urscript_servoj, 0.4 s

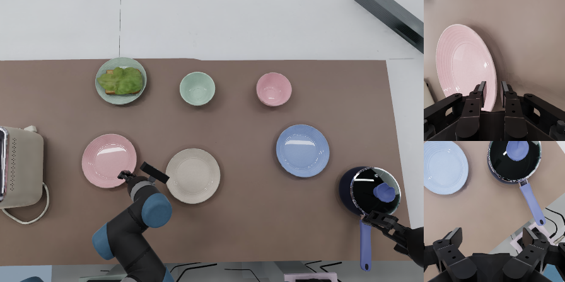R joints -203 -115 97 -74 -89 19, 329 -401 311, 2 0 -100, -66 -75 -2, 85. L joints -230 -75 128 -130 -54 -21, 471 278 48, 33 52 -79, -44 -66 -61, 22. Camera 444 3 869, 18 -1 -98, 0 -100 1
servoj([-3.5409, -2.0022, 1.6962, -1.2857, -1.5610, 0.3258]) # right
rq_move(0) # right
servoj([-4.0218, -1.3018, 2.2290, -2.2733, -0.9464, -0.3693]) # left
rq_move(190) # left

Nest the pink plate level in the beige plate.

servoj([-4.0097, -1.2858, 2.2326, -2.3009, -0.9438, -0.3548]) # left
